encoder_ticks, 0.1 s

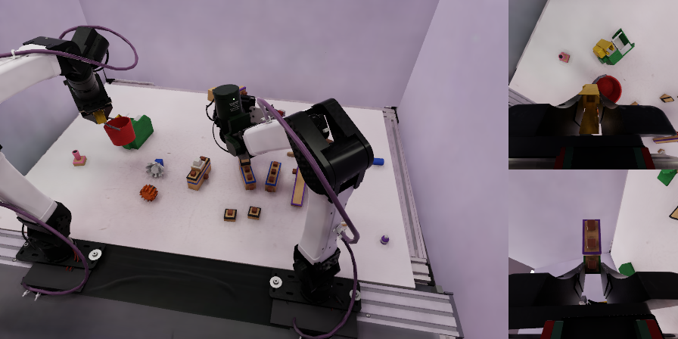R joints 45 92 51 29 35 103, 397 -21 229, 97 14 -18, -19 8 -98, 31. L joints -9 80 74 -57 -23 -42, 314 307 192, 48 34 -81, 62 -78 4, 23. Camera -346 -219 727, 70 11 -71, 15 -99 0
2554,3095,2631,2373,2443,3217,31,1945,2957,2895,1397,1783,1572,23

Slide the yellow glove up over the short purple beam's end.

2554,3095,2631,2373,2443,3217,20,1869,2897,2776,1372,1680,1419,10
